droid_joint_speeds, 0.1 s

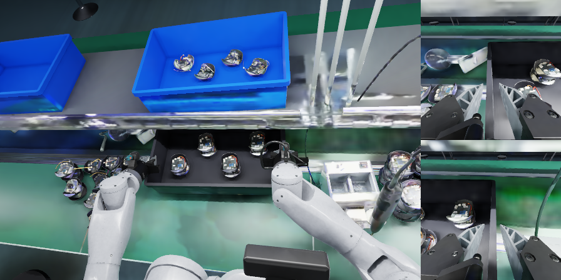R joints -68 -77 40 -105 65 36 -72, 483 8 113, 78 3 -63, 3 -100 0, 29. L joints 117 -38 -115 -98 -51 35 -9, 441 491 116, 80 3 -59, 3 -100 0, 30. Camera 7 0 987, 49 26 -83, 14 -97 -22

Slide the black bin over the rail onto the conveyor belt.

[-0.15, 0.07, -0.11, -0.21, -0.15, -0.12, -0.07, 0.64, 0.25, -0.19, -0.20, -0.17, 0.08, -0.17, 0.00, 0.64]
